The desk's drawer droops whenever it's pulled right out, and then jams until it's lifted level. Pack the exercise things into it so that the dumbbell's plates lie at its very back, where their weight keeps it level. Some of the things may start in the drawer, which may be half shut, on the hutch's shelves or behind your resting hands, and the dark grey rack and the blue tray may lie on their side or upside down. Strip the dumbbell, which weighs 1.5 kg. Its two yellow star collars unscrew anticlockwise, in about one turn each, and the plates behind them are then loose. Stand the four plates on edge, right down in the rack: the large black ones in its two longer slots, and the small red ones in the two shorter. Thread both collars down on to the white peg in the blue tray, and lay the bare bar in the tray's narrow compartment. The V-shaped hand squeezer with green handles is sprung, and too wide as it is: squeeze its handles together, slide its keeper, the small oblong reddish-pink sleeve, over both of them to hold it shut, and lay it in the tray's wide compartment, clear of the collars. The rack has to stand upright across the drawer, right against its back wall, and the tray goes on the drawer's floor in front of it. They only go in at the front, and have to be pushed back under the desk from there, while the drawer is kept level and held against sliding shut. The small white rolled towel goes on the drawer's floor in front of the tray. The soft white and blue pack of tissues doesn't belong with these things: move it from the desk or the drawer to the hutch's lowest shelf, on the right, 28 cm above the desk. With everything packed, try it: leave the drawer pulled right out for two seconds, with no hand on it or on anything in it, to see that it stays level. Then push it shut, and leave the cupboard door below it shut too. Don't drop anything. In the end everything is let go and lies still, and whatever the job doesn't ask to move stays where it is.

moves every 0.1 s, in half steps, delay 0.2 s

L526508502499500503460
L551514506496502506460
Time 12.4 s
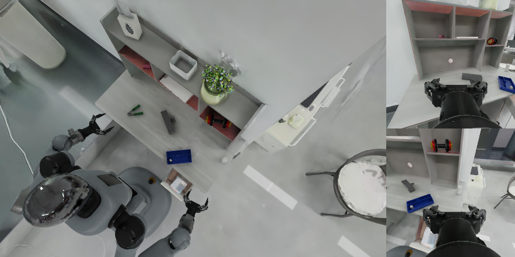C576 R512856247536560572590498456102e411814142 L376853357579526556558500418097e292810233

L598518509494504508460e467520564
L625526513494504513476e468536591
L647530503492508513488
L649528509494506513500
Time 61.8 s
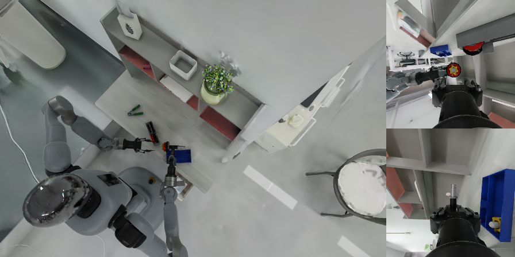C576 R470872318505509599499600491022e476826162 L443866316599511495506488599051e320791356

R497488499504500505490 L497504499e487506494
R496486501 Le489504493
R498484501
R498484501
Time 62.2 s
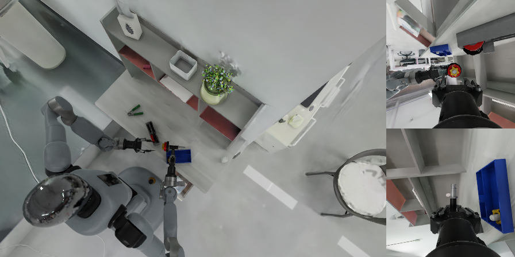C576 R470873318505510599489599491022e473828161 L443866316599511495506488599051e319792355

R496484501
R496484501
R496484501
R496484501
R496484501
R496486501
R498492501
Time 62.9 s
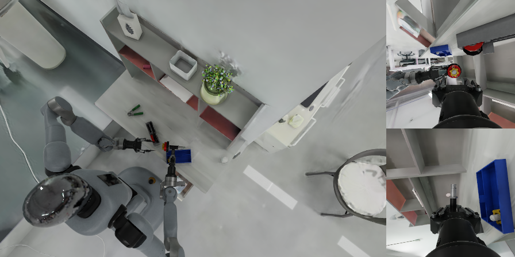C576 R470872318505509599489599492022e473828161 L443867316599511495506488599051e319792355

R499496498
hold
hold
hold
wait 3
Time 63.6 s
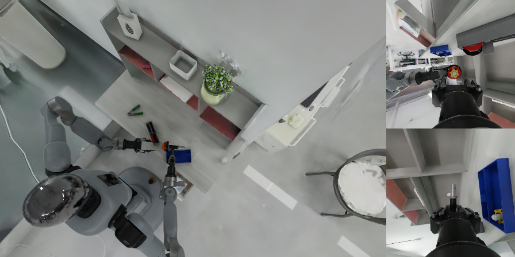C576 R470871318505508600489599493022e473828161 L443867316599511495506488599051e318793354

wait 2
L513504500485498501500
L526508502471496501500
L538506500468498500500
L542506505468496500500
L542504500483498499500
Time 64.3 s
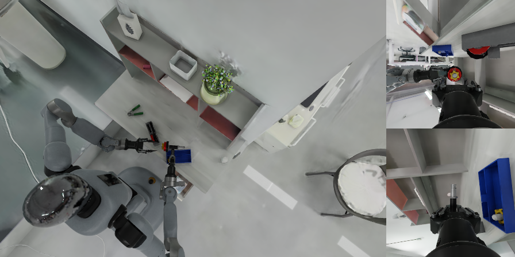C576 R470871318505508600489599493022e473828161 L447869316599512495505504600051e318797352

L537502496
L520502497500500500460e498520488
L507498502499500498460e487512487
L498498501499500498461
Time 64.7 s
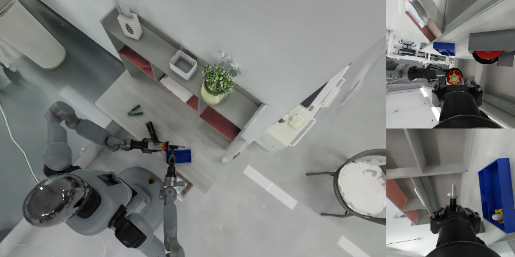C576 R470871318505508600489599493022e473828161 L454869316599512495504512599039e319801351

L498502501500500500469
L500502500498500501469
L500502500498500501470
L498502501482498502490
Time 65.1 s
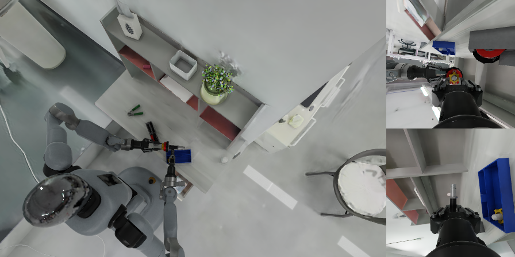C576 R470871318505508600489599493022e473827161 L454869316599511495504512599032e317802350

L498502501465496503490
L497502499440494503490e477512482
L497502499417490505490e466518474
L496502499403488506490
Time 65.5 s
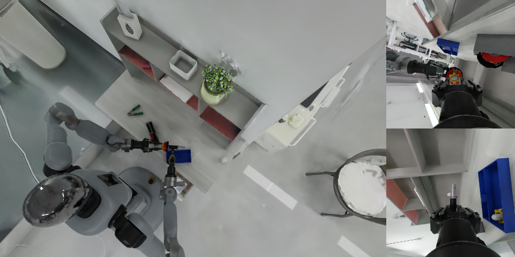C576 R470871318505508600489599493022e473827161 L454869316599511494501539592032e316803349

L496502501394490506490
L496502499391490507490e467514471
L496502499391488507490e466516469
L494500500393488507490
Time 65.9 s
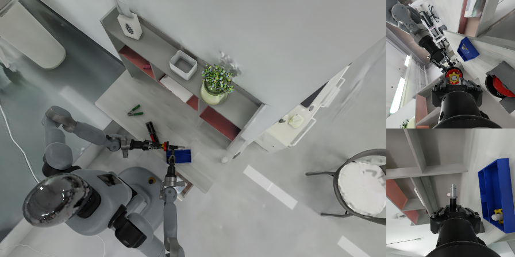C576 R470871318505508600489599493022e473827161 L454869316599511493492592539032e311805344

L496500499394488506490
L496500499396488506490
L496500499394488506490
L497502499394488506490e483510480
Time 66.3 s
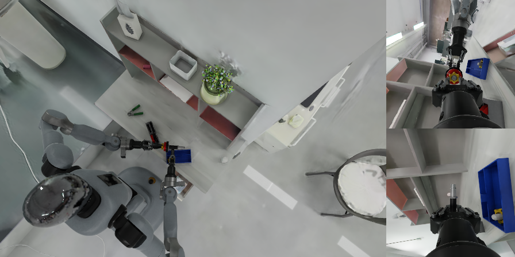C576 R470871318505508600489599493022e473827161 L453869316599510494488590459031e306807340

L497502499396488506490e484512478
L496502499394488506490
L498502501394490506490
L496502501396490506490
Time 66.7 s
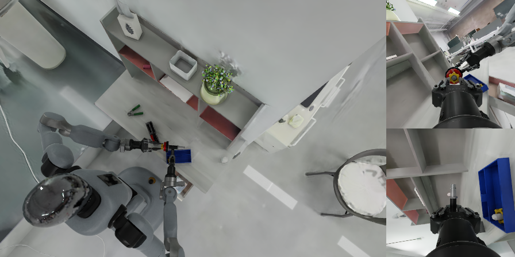C576 R470871318505508600489599493022e473827161 L453869316599510494491531405031e304809337

L496504501396490506490e490510484
L497504499394488506490e487514479
L497504499394488506490
L497504499394490506490
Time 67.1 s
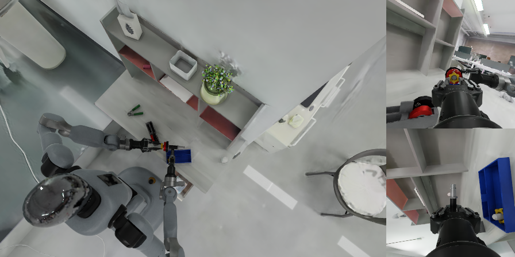C576 R469871318505508600489599493022e473828161 L452869316599509495500453412032e303809336

L497504499394490506490
L496504499394488506490
L496504499394490506490e483518468
L495504497396490506490e482518466
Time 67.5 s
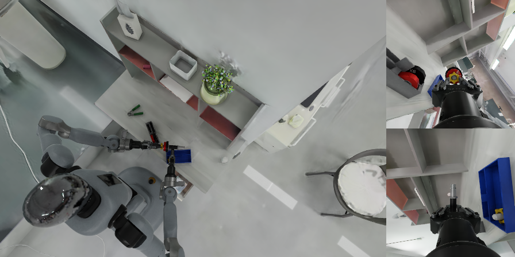C576 R469871318505508600489599493022e473828161 L452869316599509496508404474032e301812332

L496502499399488507490
L495502497418492507490
L495502497438494504490
L485502499469498502490e483500482
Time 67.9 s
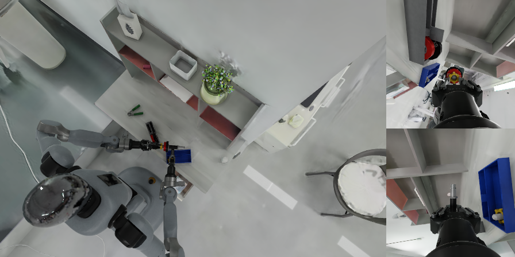C576 R470871318505508600489599493022e473828161 L451869316599510496511411545031e298814328

L475500500492500501490e477494482
L484496501
L497494497
L503494497
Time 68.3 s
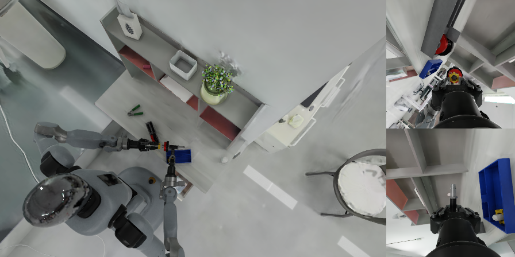C576 R470871318505508600489599493022e473828161 L447869317599512496512418557031e296813326

L501496497
L501496497
L501496497
L501496497
L501496497
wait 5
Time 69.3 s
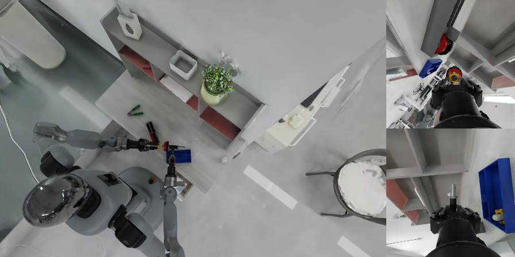C576 R470871318505508600489599493022e473826160 L448869317599511496512419557031e295812326

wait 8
R499500479 L485500499503502501490
R499500460 L468500498504504505490
R499500422 L484512489518518523490
R501494396 L511518477530532538490
R499500378 L535512473541544547490e529494535
R499500372e503414435 L543518466549550557490e561528536
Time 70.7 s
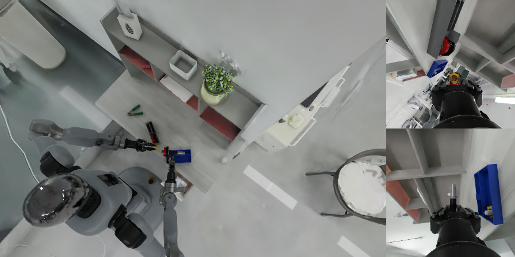C576 R470871300505507600489599493022e474816151 L445874313592534482539417540031e298809331

R498500376e502416444 L550514468553552558490
R498502380 L552514466555556562490
R499500410 L552520466556558566490e719574555
R500504437 L552522467559560567490e769552546
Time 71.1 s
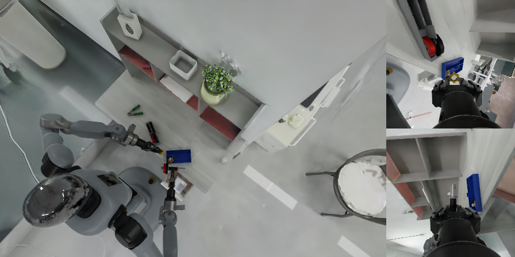C576 R470870278505507600489599494022e476803142 L452879307565570472573432499031e317813338

R502504470 L552526472559560569490e795512535
R501504491 L551526476556556566490e801452521
L538522487541538547490
L519524506531524534490
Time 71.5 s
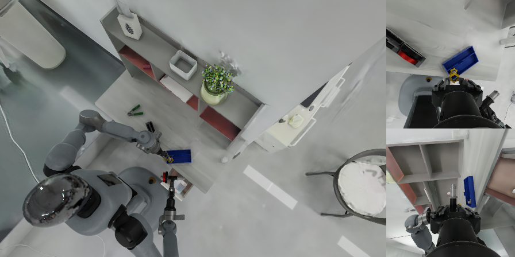C576 R469871270505508600489599493022e478796139 L462883296512599490581484444031e366815345

L509514514517510518490e578432507
L506504517508500504490e523470507
L498504513
L497502505
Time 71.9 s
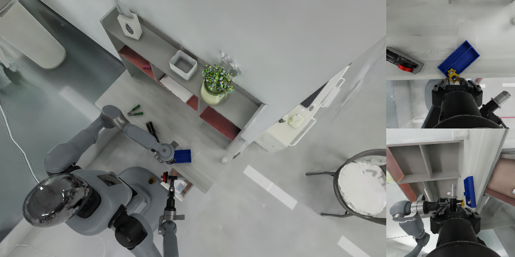C576 R470871270505508600489599493022e478796139 L464886297501600500578499437031e388805346

L499500504
L499500504
L499500504
L499500504
L499500504
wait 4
L499514503500504500490
L496528506500508500490
L493534504501506502490e503484508
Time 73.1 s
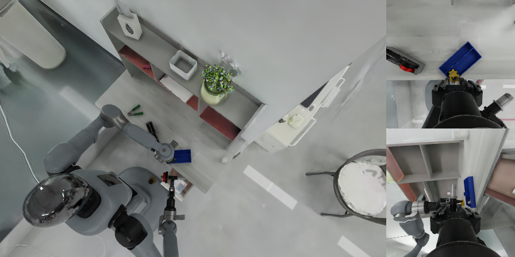C576 R470871270505508600489599493022e478796139 L464886298501600500577499436031e388804347

L492532501e507480508
L497524503
L498522501
L499524498
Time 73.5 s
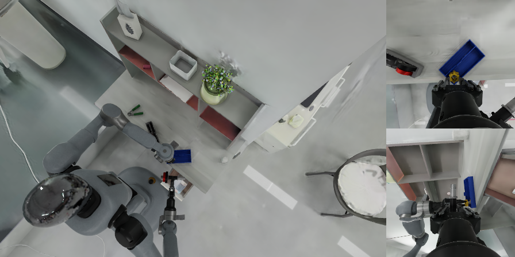C576 R470871270505508600489599493022e478796139 L463892299501600501576500434031e388802348

L498524494
L498516494e504494501
L499506496e505490503
hold
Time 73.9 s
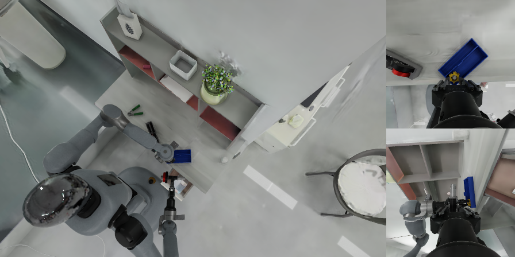C576 R470871270505508600489599493022e478796139 L463897298501600501576500435031e388803347

hold
hold
L501500497498500501514
L501500497498500501506
hold
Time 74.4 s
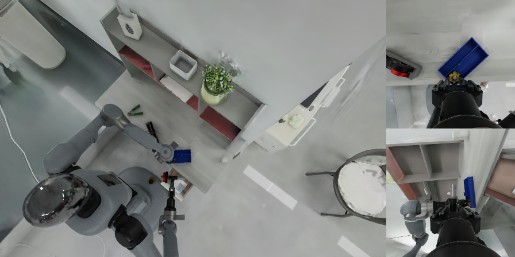C576 R470871270505508600489599493022e478796139 L463897299500600500576500435032e389802348

hold
hold
hold
hold
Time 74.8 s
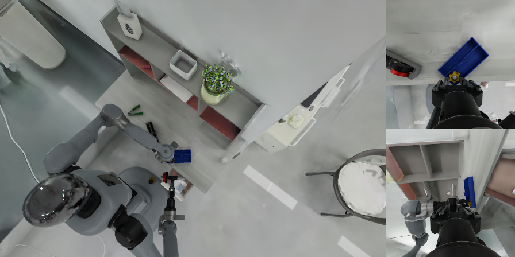C576 R470871270505508600489599493022e478796139 L463897298500600500576500434037e388801348

hold
L500476500
L500454500
L504436505504508486540
L501432508509516476540
L496440508514532455533
L499450504521546438514e397462552
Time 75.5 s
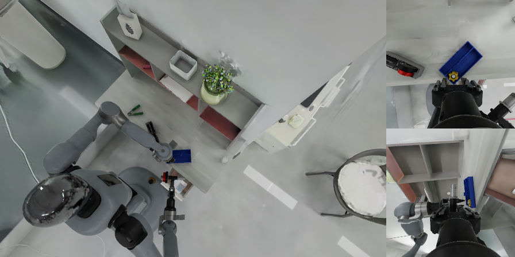C576 R470871270505508600489599493022e478796139 L463886300508600503572496431067e383797352

L480466496526562451500e408460542
L480468492530570464500
L485474501535574480500
L485480501542578492500
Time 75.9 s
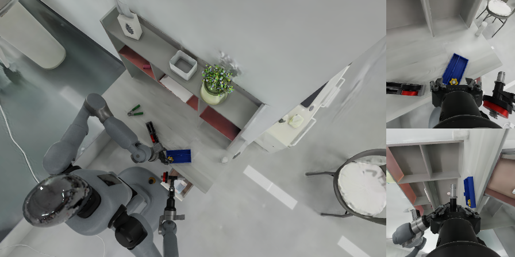C576 R470871270505508600489599493022e478796139 L465876303549587509534490406081e369789360

L492478507546578499500
L489482510548578505500
L493480511551580506500
L493482511553580507500e558376491
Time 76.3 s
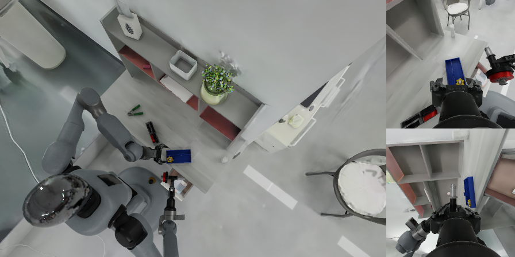C576 R470871270505508600489599493022e478796139 L463872304555583506475523406081e369773363

L493482511553580507500e574358475
L492482515553580507500
R498500526500488500490 L491482516553578507500
R498500551501476502490 L492482513553578507500
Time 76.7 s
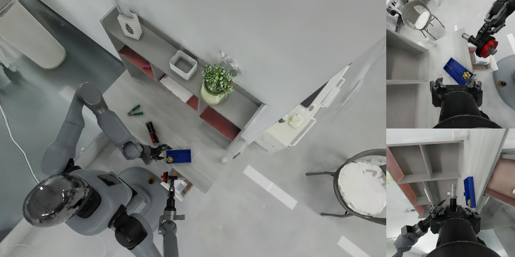C576 R470871270505508600489599493022e479796140 L463868306555584505428550451081e381748358

R505496583502464499490 L491482511546580510500e559368412
R504498604502456499490 L490480514539580514500e534384419
R509494615502454499490 L491476522527578518500
R512494616502454499490 L494474521515576525500
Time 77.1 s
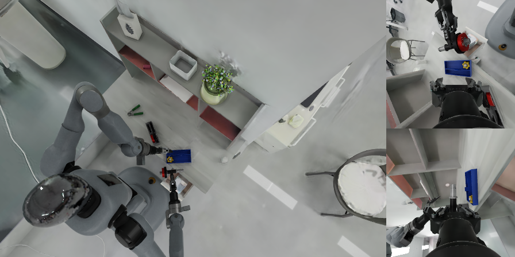C576 R466872285479508597489599489022e483803148 L462864307551586501415550518081e391724345

R512496616503456501490 L498470530500570536500e468470498
R513496620503456501490 L502466531486566547500e475520534
R513496601503464501490 L517468530484546535500
R517496581502472499490 L519474525487536525500
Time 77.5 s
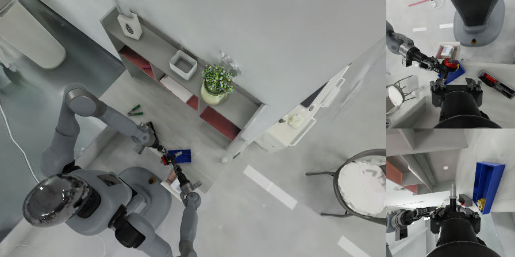C576 R465871307446507584491599486022e492815167 L458859308520596478427529562081e390714338

R512504540499484498490 L514488516496518512500e508536523
R508508512497494497490e526480533 L512498511e492528526
R504504501 L503502497
R508498504
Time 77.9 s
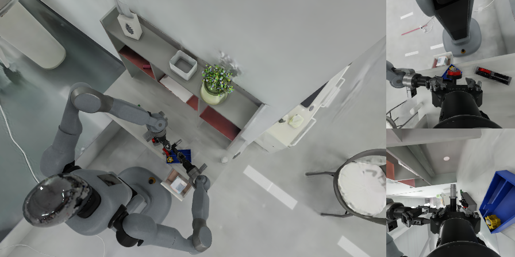C576 R466871317435507576494599486022e506813187 L460856312505596472435525572081e391719342

R508496506
R508496504
R508496504
R506496504
R506496504
R506496504
R506496504
R505496503 L496518493
R505498503 L491536486
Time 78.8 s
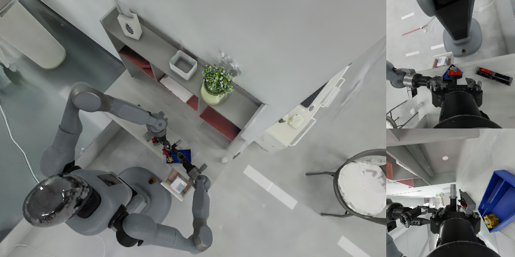C576 R466871317435507576494599486022e507812187 L460856311505596471435525572081e391721344

R504498501 L488550477498498501500e493562541
R504498501 L489554479e489576548
L494548477
L501542478
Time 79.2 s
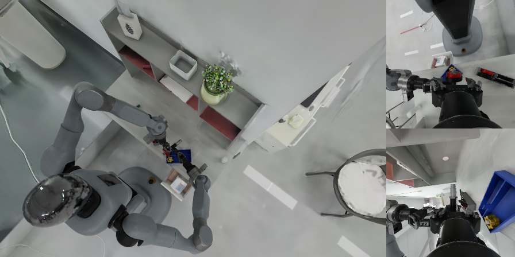C576 R467871317435507576494599486022e507812187 L459865309506596472434525571081e391728347

L502524489500500500460e501536515
L499508496500500500460e492524515
L502498499498500501460
L500500500500500500460
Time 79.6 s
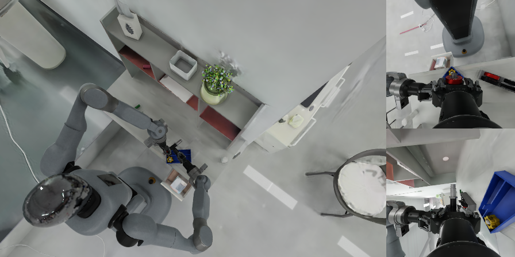C576 R467871317435507576494599486022e507812187 L459870306506596472434525571060e391736351

L500500500500500500460
L499500498500500500460
L485496486
L468492473
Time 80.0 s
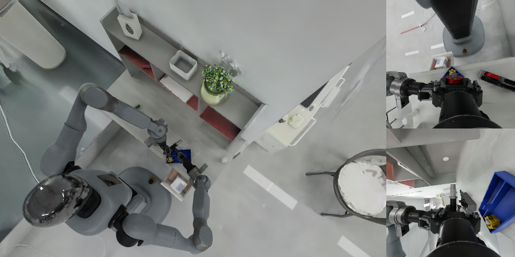C576 R467871317436507576494599486022e507812187 L459870306506596471434525571060e390737352

L451488462e465508520
L447488461e458514525
L433500502506510498490
L424508545513516496490
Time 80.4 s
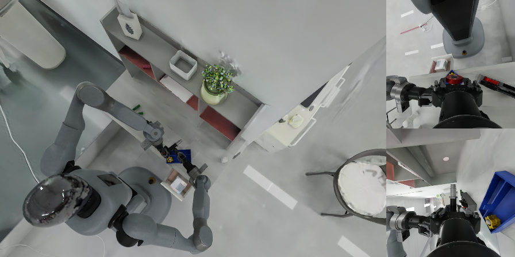C576 R467870317436506576493599486022e507812187 L452869302506596472433525570060e384737354

L451514597516516497490e432504525
L480516623516518497490e443518524
L506518642518516498490
L512518642518518502490
